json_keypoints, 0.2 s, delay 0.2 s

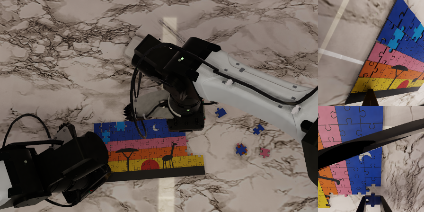R 252 -61 28, -4 -1 -100, 100 7 -4, 18. L 143 88 17, 19 -43 -88, 52 -71 47, 0. Camera -2 -4 859, 32 -1 -95, 2 -100 2
{"right": {"points": [257.1, -59.9, 147.4, 232.6, -62.1, 28.4, 271.0, -59.5, 26.7]}, "left": {"points": [119.7, 140.2, 122.3, 148.3, 81.2, 21.2, 137.9, 95.5, 11.9]}}

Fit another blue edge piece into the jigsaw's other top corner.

{"right": {"points": [258.4, -60.4, 143.9, 235.1, -62.1, 24.8, 270.9, -58.9, 23.2]}, "left": {"points": [119.7, 142.9, 118.1, 146.6, 86.6, 15.1, 136.0, 101.2, 6.4]}}
